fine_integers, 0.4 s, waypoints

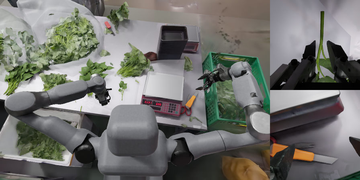R 476 -455 139, 17 47 -87, 94 -35 0, 88. L 372 229 67, 13 5 -99, -36 93 0, 20. Camera -86 -6 1095, 47 1 -88, 2 -100 0
47599,-45464,13885,-22793,-15886,-6088,8820,37168,22899,6750,-5513,29502,417,1969

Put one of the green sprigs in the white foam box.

47582,-45462,13873,-22802,-15876,-6092,8820,30900,35064,6902,-12681,28210,941,1387
